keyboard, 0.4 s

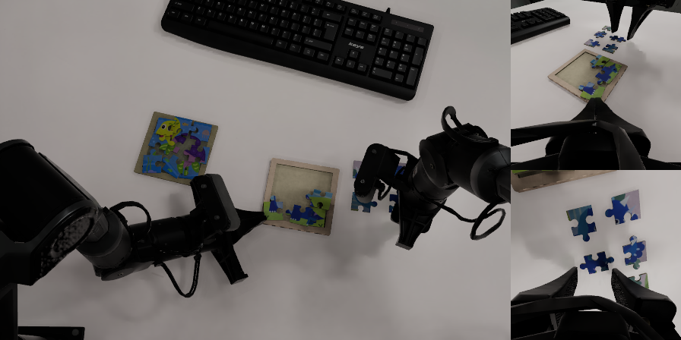R 223 829 231, 1 100 1, 39 -1 92, 47. L -6 837 212, 78 53 33, 39 0 -92, 0. Camera 852, -1 94 33, 100 1 0

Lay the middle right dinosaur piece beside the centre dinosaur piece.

R> a10 r19 w3 z9 L> f1
